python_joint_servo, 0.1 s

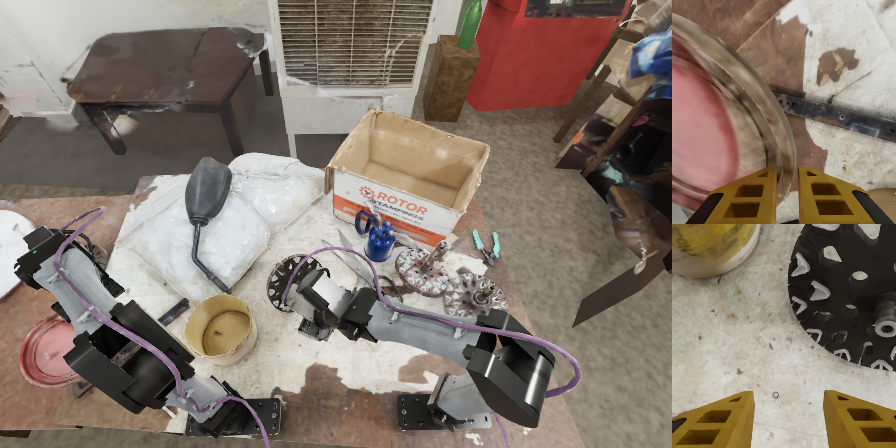R joints 56 85 49 -23 -2 -12, 194 67 99, 26 46 -85, 92 -39 7, 35. L joints 49 94 83 -71 -15 -6, 176 501 176, -12 27 -96, 81 -52 -25, 8. Camera -83 20 899, 56 -2 -83, -2 -100 1
right.servo_j([0.975, 1.479, 0.856, -0.396, -0.036, -0.205])
right.gripper.move(0.035)
left.servo_j([0.859, 1.637, 1.442, -1.243, -0.269, -0.100])
left.gripper.move(0.008)

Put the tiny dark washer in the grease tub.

right.servo_j([0.967, 1.525, 0.851, -0.377, -0.065, -0.215])
left.gripper.move(0.000)
